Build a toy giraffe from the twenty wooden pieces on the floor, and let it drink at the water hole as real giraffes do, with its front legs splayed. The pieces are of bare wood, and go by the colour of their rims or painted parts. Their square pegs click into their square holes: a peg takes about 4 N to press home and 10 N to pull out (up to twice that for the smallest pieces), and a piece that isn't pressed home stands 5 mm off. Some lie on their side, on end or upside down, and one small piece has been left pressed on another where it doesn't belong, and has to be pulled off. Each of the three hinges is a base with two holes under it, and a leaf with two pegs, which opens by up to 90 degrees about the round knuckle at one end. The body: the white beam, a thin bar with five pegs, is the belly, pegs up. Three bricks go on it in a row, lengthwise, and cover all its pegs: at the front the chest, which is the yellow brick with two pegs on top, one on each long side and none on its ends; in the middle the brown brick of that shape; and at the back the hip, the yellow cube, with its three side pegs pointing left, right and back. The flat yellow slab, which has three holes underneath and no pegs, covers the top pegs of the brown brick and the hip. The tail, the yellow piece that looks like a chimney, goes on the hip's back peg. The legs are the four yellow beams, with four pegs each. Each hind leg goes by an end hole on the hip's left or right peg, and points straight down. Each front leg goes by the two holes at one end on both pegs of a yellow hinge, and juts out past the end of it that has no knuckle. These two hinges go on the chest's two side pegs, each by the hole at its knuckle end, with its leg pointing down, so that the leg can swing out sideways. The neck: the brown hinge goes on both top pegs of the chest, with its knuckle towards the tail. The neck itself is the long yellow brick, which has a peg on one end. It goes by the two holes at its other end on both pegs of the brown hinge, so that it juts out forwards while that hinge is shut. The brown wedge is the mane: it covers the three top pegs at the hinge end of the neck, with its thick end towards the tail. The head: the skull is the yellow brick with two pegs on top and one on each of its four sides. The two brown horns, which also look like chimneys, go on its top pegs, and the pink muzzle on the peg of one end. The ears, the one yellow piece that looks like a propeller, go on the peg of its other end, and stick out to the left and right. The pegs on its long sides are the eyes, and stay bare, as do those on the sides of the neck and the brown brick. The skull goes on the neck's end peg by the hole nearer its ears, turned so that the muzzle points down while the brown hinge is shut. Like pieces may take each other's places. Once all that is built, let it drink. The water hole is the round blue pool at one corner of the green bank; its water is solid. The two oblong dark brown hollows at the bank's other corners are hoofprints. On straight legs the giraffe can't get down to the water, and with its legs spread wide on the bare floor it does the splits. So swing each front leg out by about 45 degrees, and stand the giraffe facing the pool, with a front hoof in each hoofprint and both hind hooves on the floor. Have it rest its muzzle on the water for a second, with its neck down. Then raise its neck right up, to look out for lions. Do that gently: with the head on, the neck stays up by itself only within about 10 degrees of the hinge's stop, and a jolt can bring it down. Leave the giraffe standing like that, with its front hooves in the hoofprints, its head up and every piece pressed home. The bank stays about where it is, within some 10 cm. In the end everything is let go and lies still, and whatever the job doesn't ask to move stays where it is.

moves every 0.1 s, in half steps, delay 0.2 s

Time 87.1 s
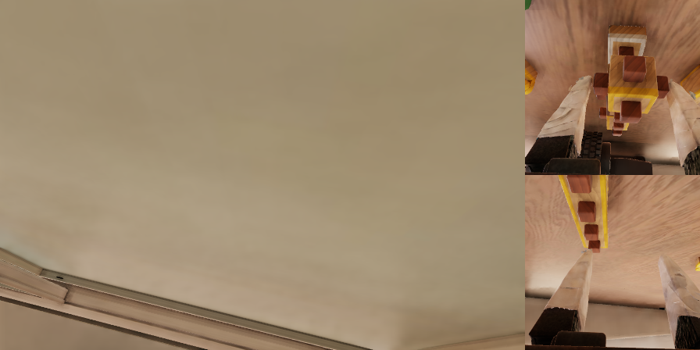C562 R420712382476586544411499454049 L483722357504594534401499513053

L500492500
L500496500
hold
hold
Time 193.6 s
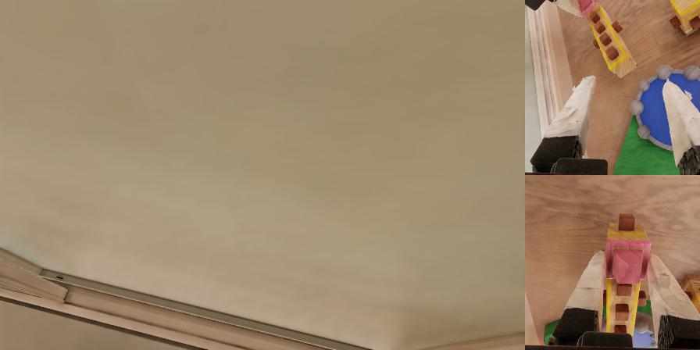C562 R457713329507599493505507600030 L508693331416552516545551573048

R563458486482496446490 L524488434537484534500
R564458486482496446490 L513496449530490527500
R563460486482496446490 L503502461522494520500
R564460484484498446490 L487504484512498512500
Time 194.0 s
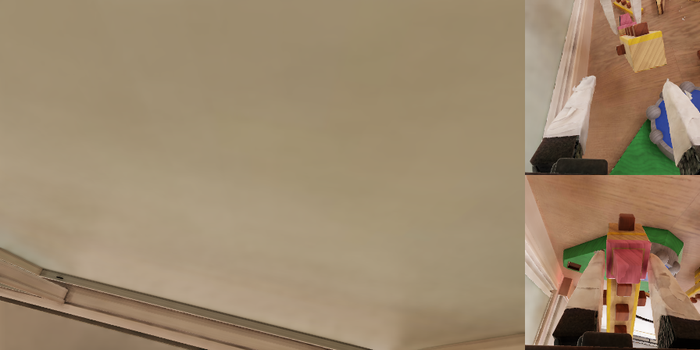C562 R472705325546587480507519598030 L512689318404525515524537590048

R565464490486496446490 L475506499
R567464489484496446490 L480502504
R568464485484498446490 L490500502
R557470487486498456490
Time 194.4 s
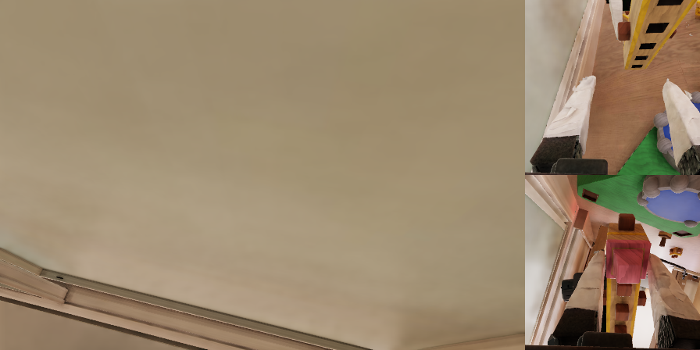C562 R485696321576559472514528595030 L510689315403517515520531593048

R548478493490498467490
R526486497497498482490
R512492500499498494490
R506492499
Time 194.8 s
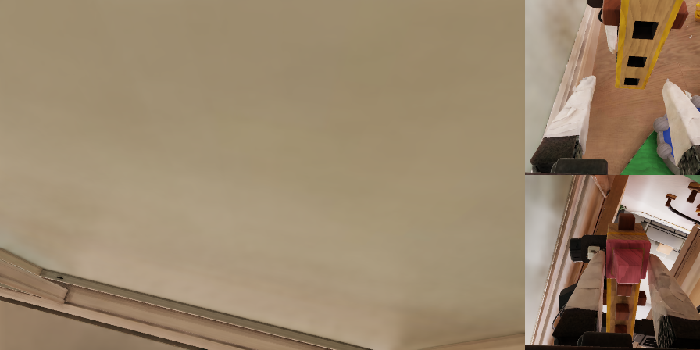C562 R494692319589534468521532593030 L509689315403517516520531593048

R504490497
R503490495
R504490497
R503490495
R501494496
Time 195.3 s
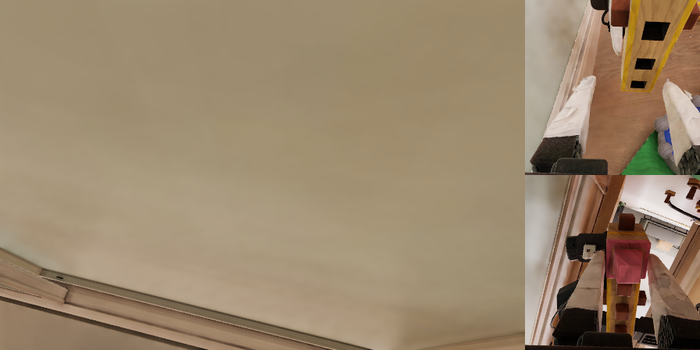C562 R495692320589533469521531593030 L509689315403517516520532593048

R502496498
hold
hold
hold
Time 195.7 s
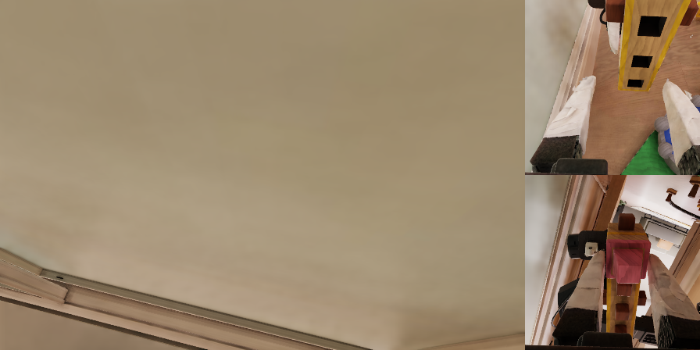C562 R496691319589532469521532593030 L509689315403517516520532593048

hold
L489510508
L480520514500502502500
L481518516
L482512512
L479506508
L479502506
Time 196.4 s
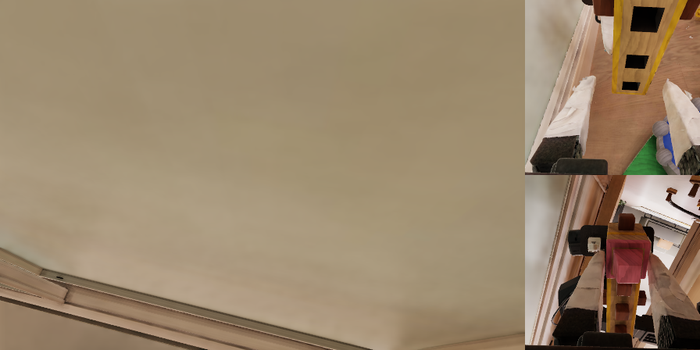C562 R496691319590532469521532593030 L507692317403517516521531593048

L487500505
L491502504
L489502504
L487502505
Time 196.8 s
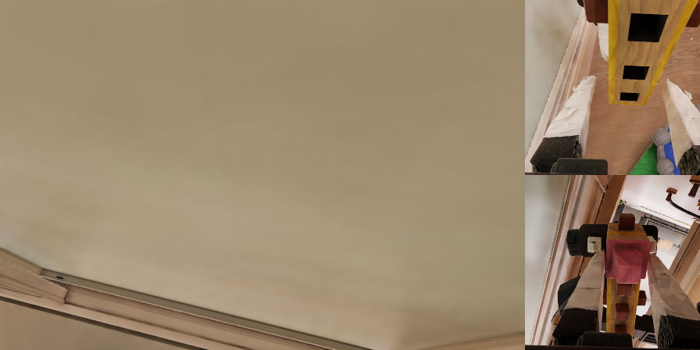C562 R496691319590532469521532593030 L504693317403516516521532593048

L487502505
L487502505
L491500504502502500460
L496498503502502500460
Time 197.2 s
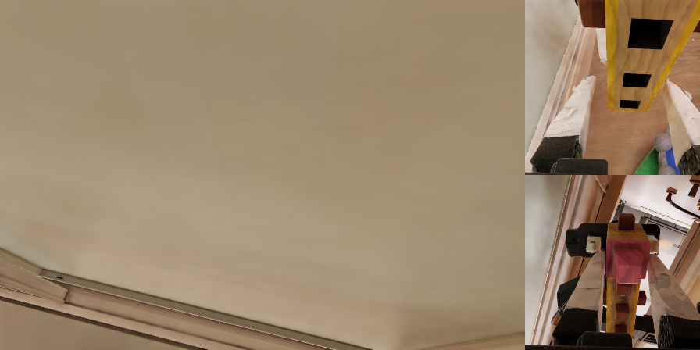C562 R496691319590532469521532593030 L501693318403517516521532593048

L500498500500500500466
L500498500500500500469
L500500500498500500469
L500498500498500500469
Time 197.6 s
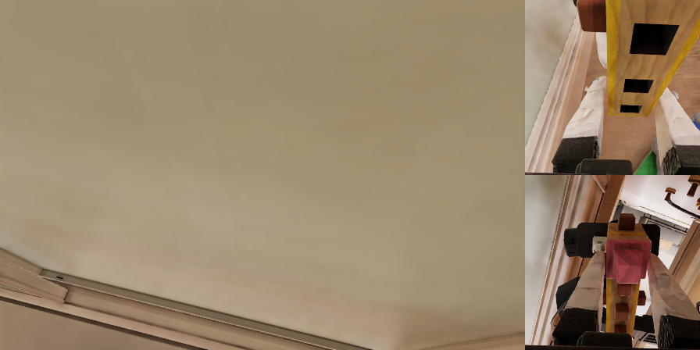C562 R496691320590532470520531593030 L501693318403517517521530593031

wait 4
R490502500500502502490 L507502497500498498490
R484502501 L515502493499498496490
R484502501 L513502495
R482502503503502504490 L517504495501498496490
R478504504503502506490 L521508494501496494490
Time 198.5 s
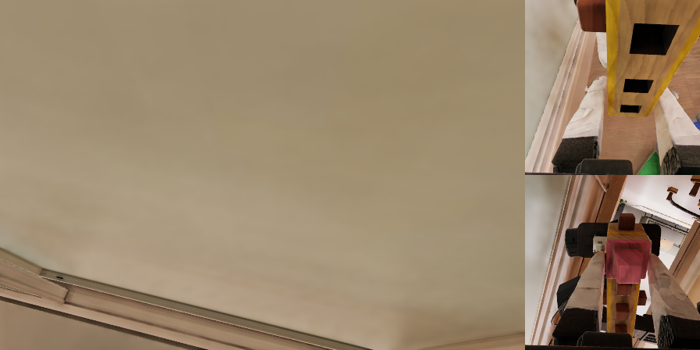C562 R496690319590531469521532592030 L500693318403516516521532592031

R478506504503502506490 L523510494500496492490
R474510503503502507490 L527516491500496490490
R468512504503502507490 L532518486498496490490
R468512502503502507490 L534520485498496490490
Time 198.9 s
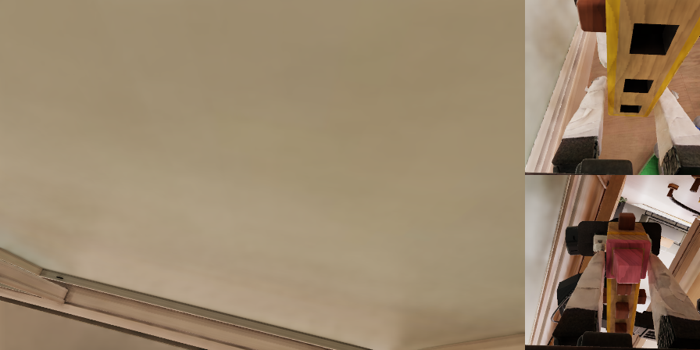C562 R496689320590531469521532592030 L500691318403515516521532593031

R464514503503504507490 L538524485498496488490
R462516503504504509490 L541526482497494486490
R462520503506504509490 L541528482499494486490
R472516501505502507490 L530522486500496490490
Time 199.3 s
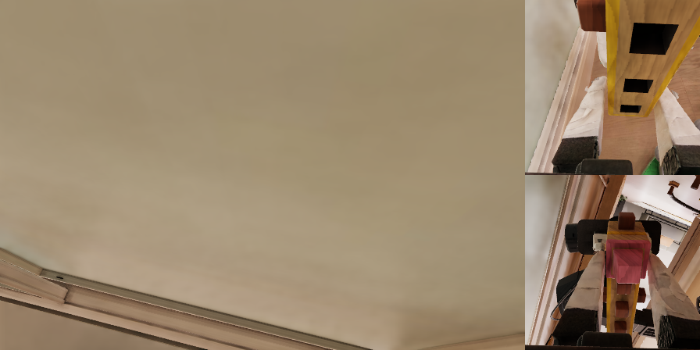C562 R495688321590531469521533592030 L501690318403515516521532592031

R495506507 L498498502
R500504508 L496496503
R500506508 L498496502
R500506508
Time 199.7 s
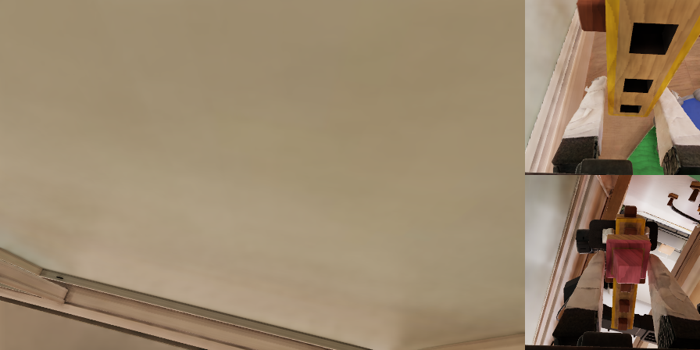C562 R490690319588534467522533592030 L507695316404523513520531593031

R499504506
R499504504
R498504502
hold
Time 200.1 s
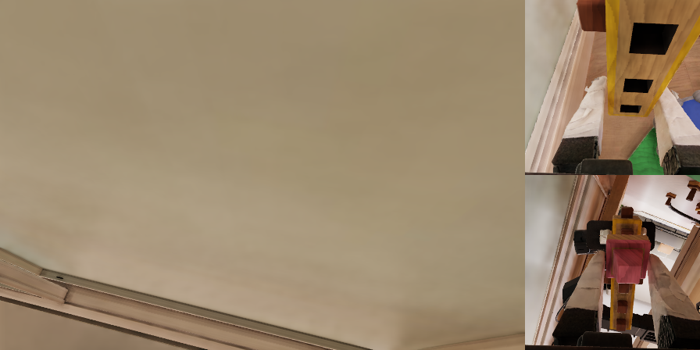C562 R490690320588535468521532592030 L506694316403522514520531593031

hold
R492510512500500512490
R486518523500498522490
R471532540503496538490
R458542549505496550490
R454546558506494554490
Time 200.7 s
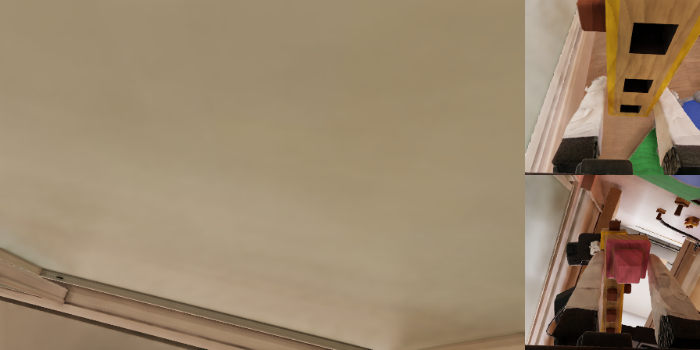C562 R487694323583546468517533593030 L506694316403522514520531593031

R455548561508492553490
R455548561508492553490
R454548560510490553490
R457550561512490553490
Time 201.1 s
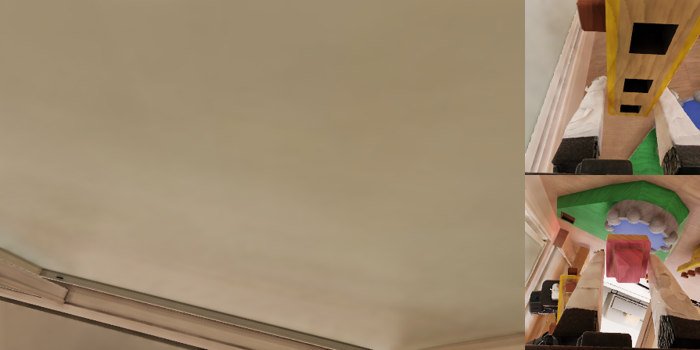C562 R477704333558576473501533594030 L506694316403522514520531593031

R458550559512490553490
R459552561514488552490
R459552563516486550490
R462552556515488548490
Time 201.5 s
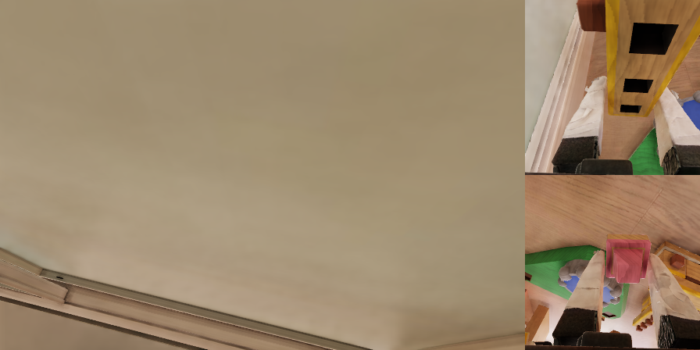C562 R466714344524595482484523596030 L506694316403522514520531593031

R461552554515488548490
R474550537512492532490
R484548525508496519490
R492542510504498509490
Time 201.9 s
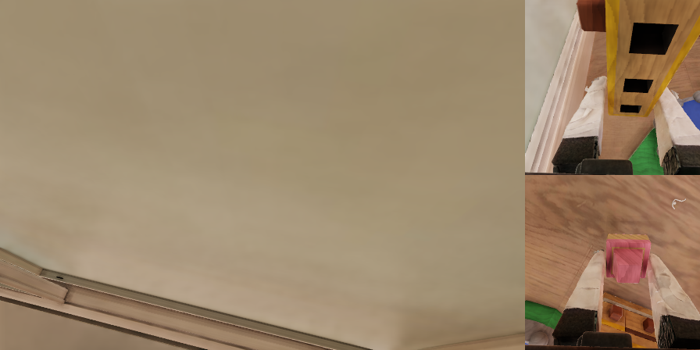C562 R457723354491599493472505596030 L506694316403522514520531593031

R497540505
R500530500
R502524500
R500514500
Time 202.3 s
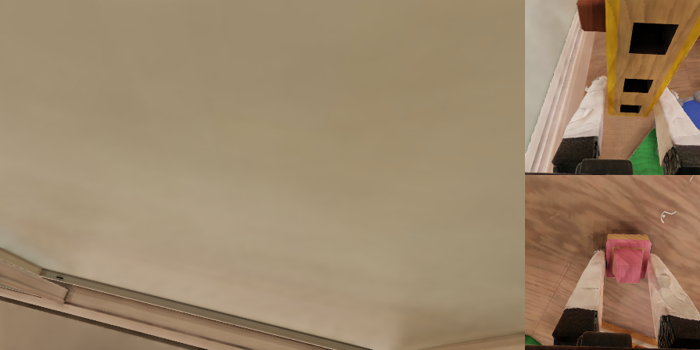C562 R455730357485599495470500595030 L506694316403522514520531593031

R500508500
R502504498
R502504498
R502504498
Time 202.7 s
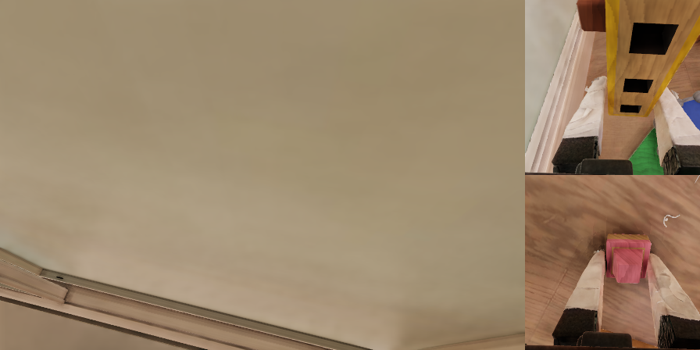C562 R455732357485599496470500595030 L506694316403522514520531593031

hold
hold
R500502500500500500520
R500500500500500500520
R502482500500500500516
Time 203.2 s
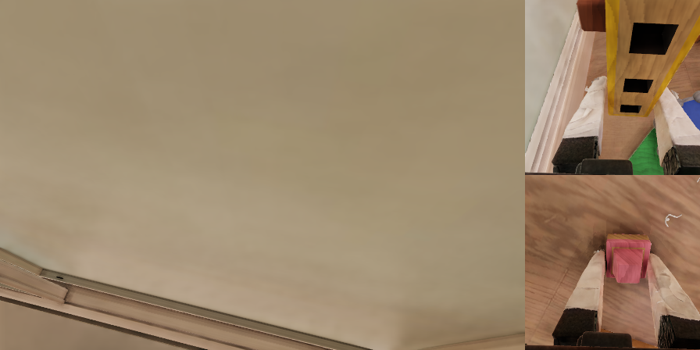C562 R456732357485599495470500595031 L506694316403522514520531593031

R506462499
R506436499500494498500
R513416493499486494500
R516410489502468489500 L496498503
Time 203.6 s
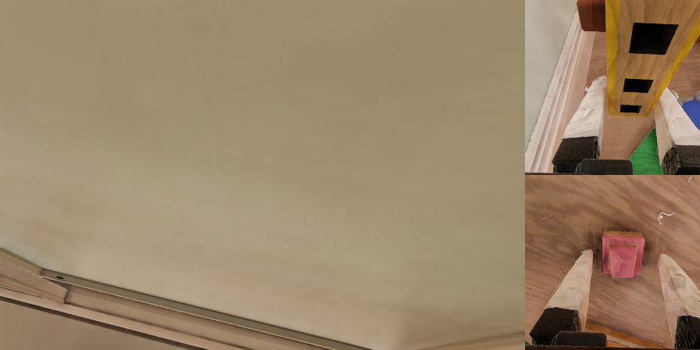C562 R456729358485599496469499595049 L506694316403522514520531593031

R521412482501454484500 L494496503
R520412478499448482500 L494496501
R521412480498446480500 L498498498
R522410477496446480500 L500498498
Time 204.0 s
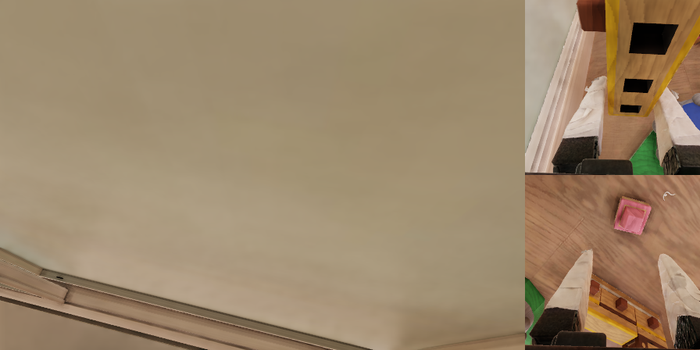C562 R459714356494600495445501583049 L506694316403521514520531593031

R520410478494446481500
R521412480490446481500 L498498498
R519412480488448482500 L498500498502498500490
R521412482488448480500 L488496514511504502490
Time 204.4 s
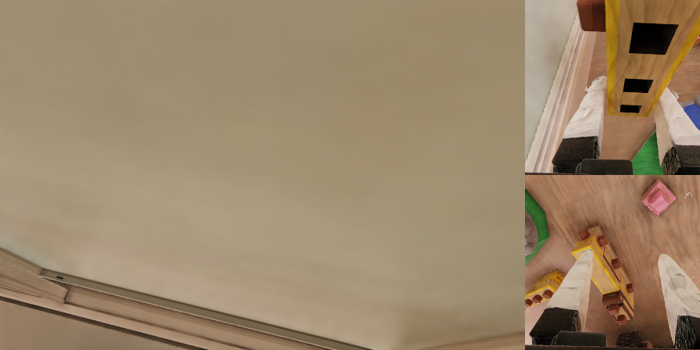C562 R464699353510599494416511553049 L505693316403521514520532593031

R521412480486448480500 L480496534519512505490
R518412478482448481500 L465492562534524506490
R518412478480448481500 L456492578543530504490
R518412478480450481500 L449490585547534503490
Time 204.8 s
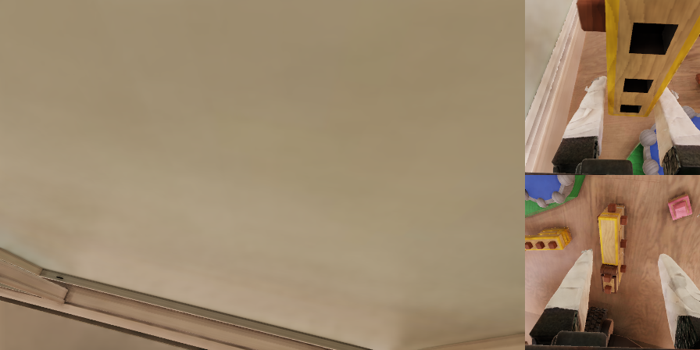C562 R469683349525597493404525514049 L503692321404518522526522594031

R520412478478452480500 L449490585547536501490
R521412474474452481500 L449492585546538497490
R520412476472452481500 L449494585544538496490
R520430478476462482500 L448494589543540492490
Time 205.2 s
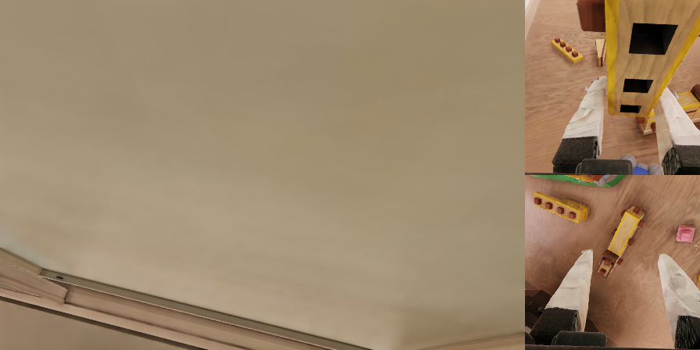C562 R473668347539592493411536472049 L494689337412506548547494588031

R521450480481472485500 L450496593543542490490
R518484486488486492500 L460498577533534492490
R513508495496496499500 L469504563525526493490
R506512499 L485508537513516495490
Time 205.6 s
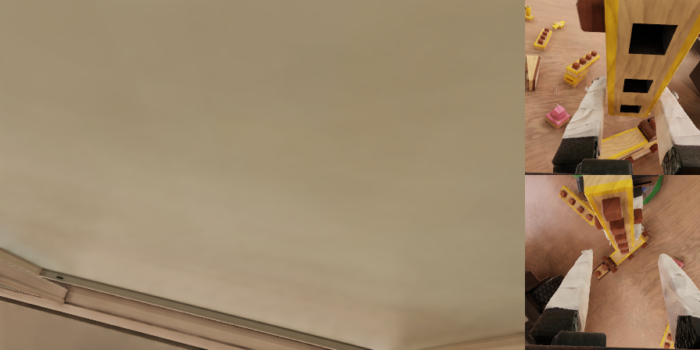C562 R478657343550586491426538444049 L484686352428493569567469567031

R501508504 L493508518504506499490
L501506506
L503504504
L502504502
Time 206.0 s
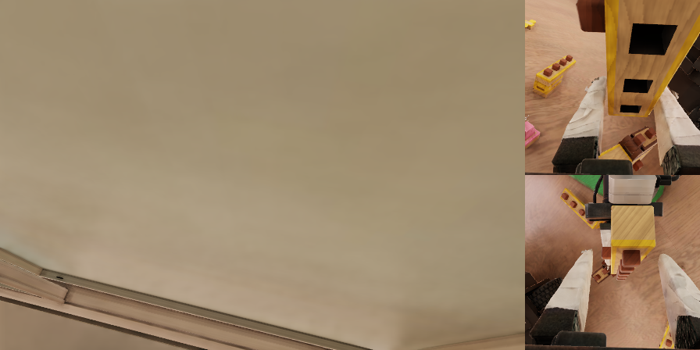C562 R479658343551586491427537443049 L481686358434488574572463558031

L500504502
L500504502
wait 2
R500512502498498500500
R503524504496496501500
R501522508
R504522509
R509520502
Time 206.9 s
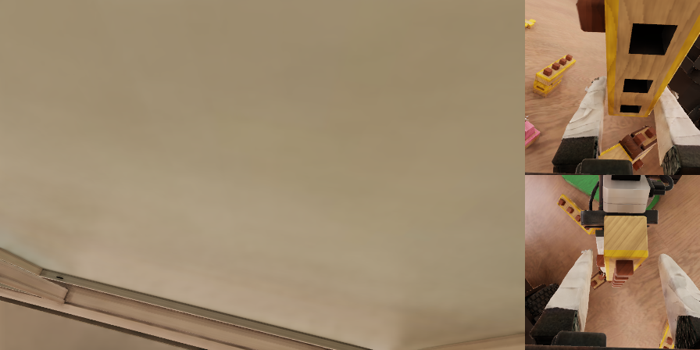C562 R480659341551585488427536442049 L481687358434488574572463558031

R511520502
R507512503
R506510501
R508512499
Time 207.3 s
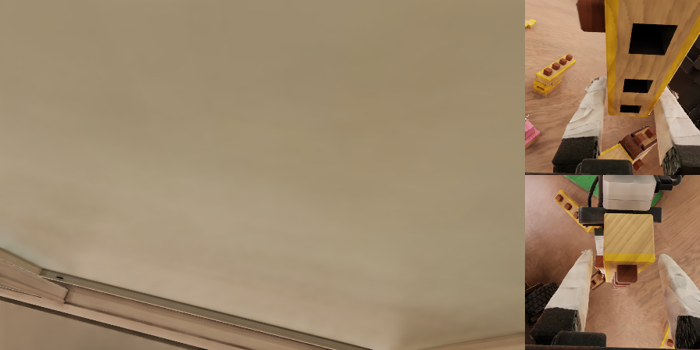C562 R481663342551586489427536441049 L481687358434488574572463558031

R510514498
R510516498
R508512499
R504506501500500500460
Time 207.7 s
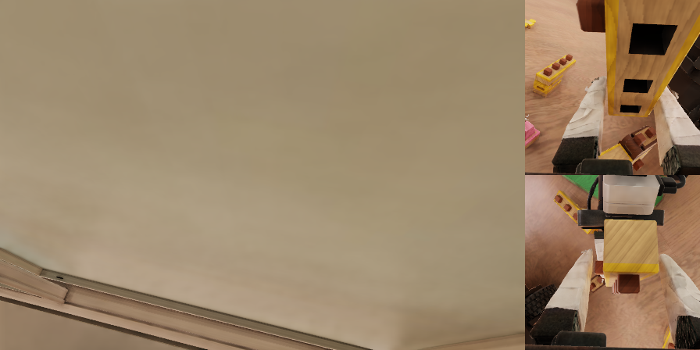C562 R482665342551586489427536441049 L481687358434488574572463558031

R502502502500500500460
R500502502500500500465
R500502500500500502470
R500502500500500502470
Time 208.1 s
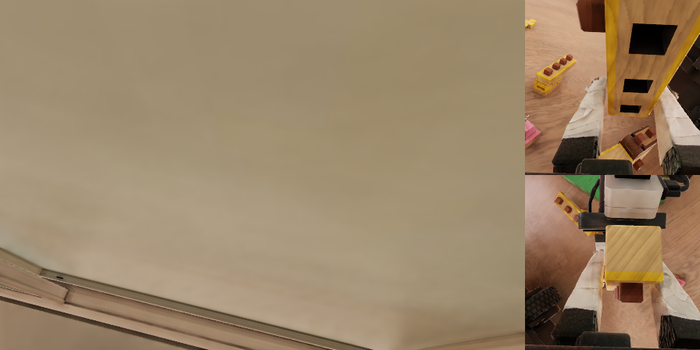C562 R483666342551585489427536441031 L481687358434488574572463558031

R498502500500500502470
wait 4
R500500500 L500500500500500500518
L500500500500500500518
L512502490500500500515
R504498501 L522506476
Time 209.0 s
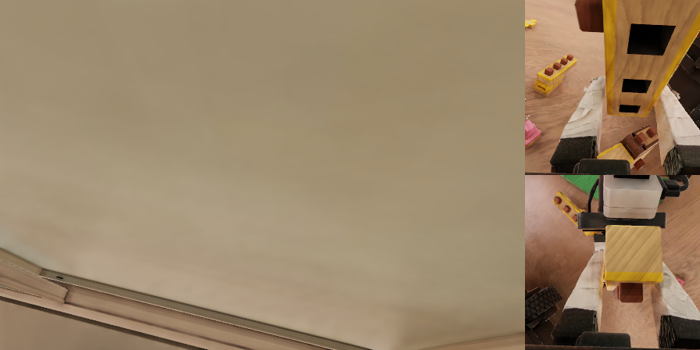C562 R483666342550586489427535441031 L481687358434488574572463559040

R504498501 L537512458
L549516446497498496500
R503510516512504500490 L564522461490498488500
R506524531523510504490 L575526478481498483500
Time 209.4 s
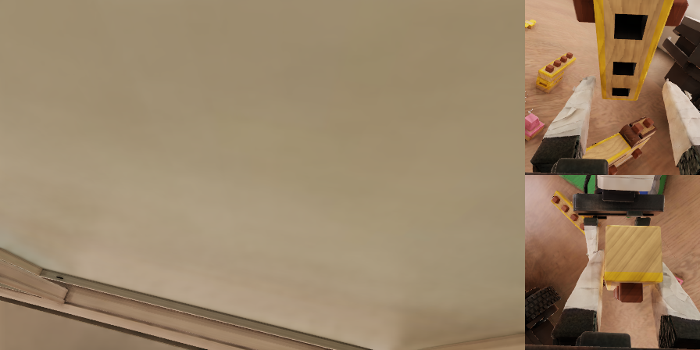C562 R483666342550586489427535441031 L486687354435488575573464558048

R506544554537514511490 L591524495473498477500
R507558572546518518490 L598524502466498472500
R509566580549518521490 L601520507466498472500
R511566579549518521490 L601520507464498472500
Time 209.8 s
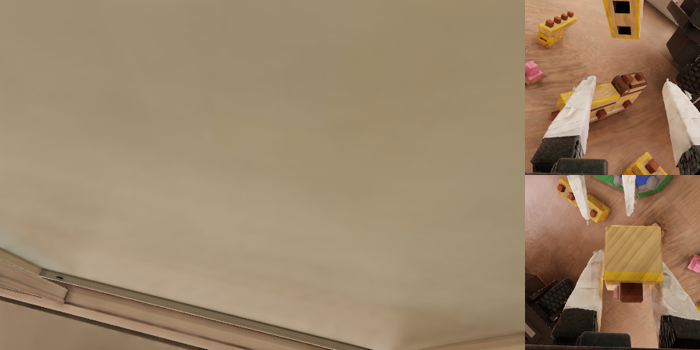C562 R483672349546589501420542457031 L502694352434507575568463563048

R511564579547518524490 L582518505471498477500
R509564582546518528490 L562510503481498483500
R510564584546518530490 L531504500488498492500
R510564584545516532490 L510500498
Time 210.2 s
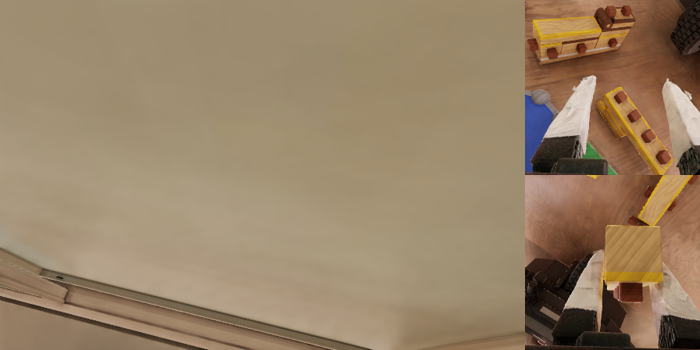C562 R485684363534591525409538485031 L520700354438534570561465571048

R510564584543516535490
R510564586541516535490
R508562574534512530490
R506560562527508525490
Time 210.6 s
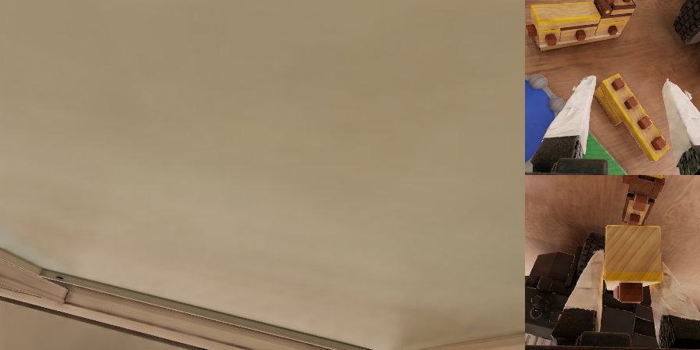C562 R487695378519585548402517509031 L522700354438538569560466573048

R505546538517504515490
R504532520507500505490
R500516510
R501506504
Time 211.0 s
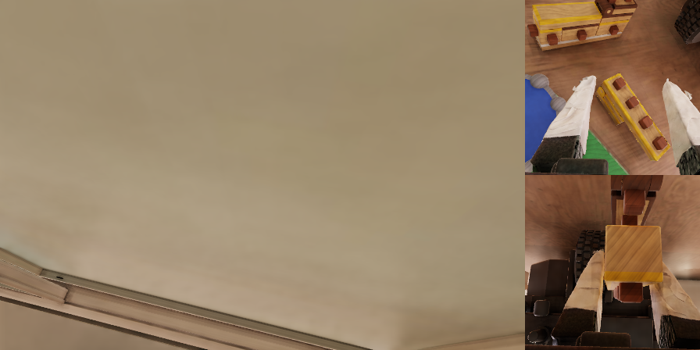C562 R488705388511579560401501516031 L522700354438538569560466573048

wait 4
R497500494
R494502489500498500490
R493502487
R494502491
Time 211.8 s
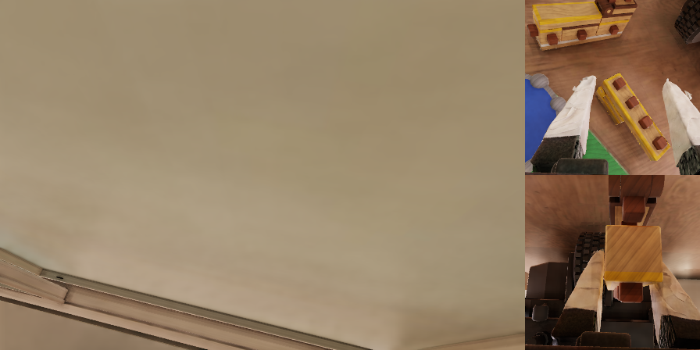C562 R488707388510579561401500516031 L522700354438538569560466573048

R495504497500498500490
R496506501
R498506502
R498504502
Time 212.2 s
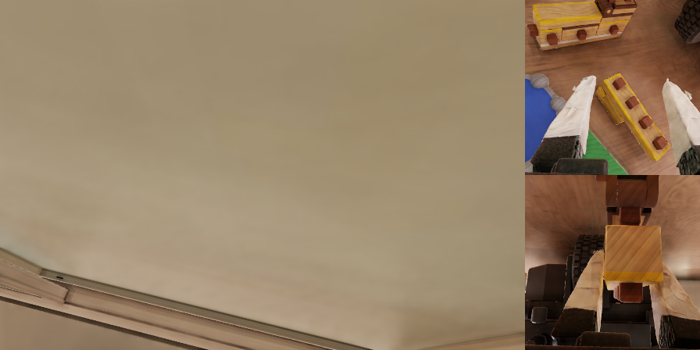C562 R487708387510579561401500516031 L522700354438538569560466573048

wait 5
R500500502
R500500502
R500502502
hold
R500504500
hold
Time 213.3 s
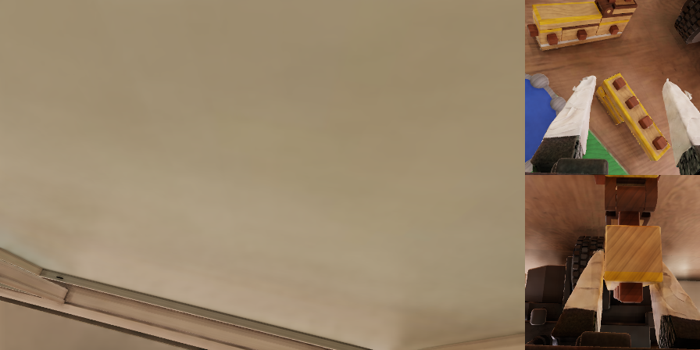C562 R487708387510579561401500515031 L522700354438538569560466573048

R500504500
R500504500
hold
R500504500
R500504500
R500508500
R500510500
R500508500
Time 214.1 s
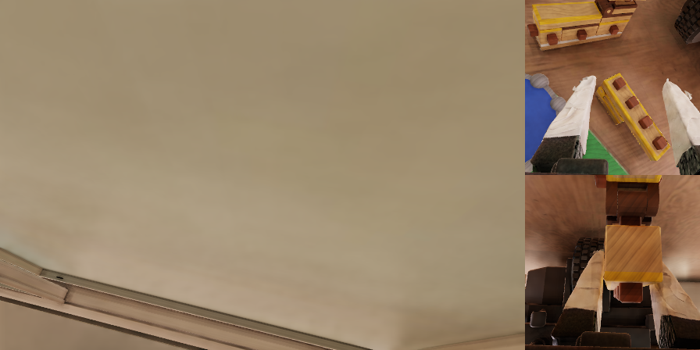C562 R487709387510579561401501515031 L522700354438538569560466573048

hold
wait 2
R498508498
R495514497
R493518495499500504490
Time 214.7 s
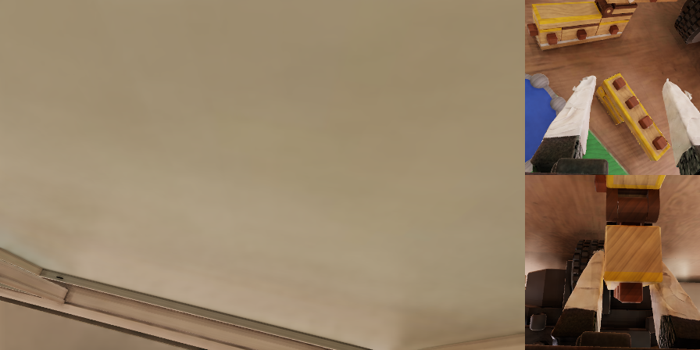C562 R487710387510579561401501515031 L522700354438538569560466573048

R495522493497502505490
R495524493495502505490
R492526491493502505490
R492522491495502505490
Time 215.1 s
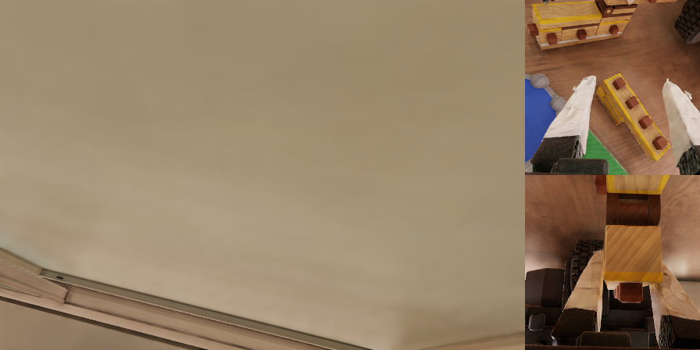C562 R487711386510578562401501515031 L522700354438538569560466573048

R492520491495502505490
R492520491495502505490
R492520491495502505490
R492520491495502505490
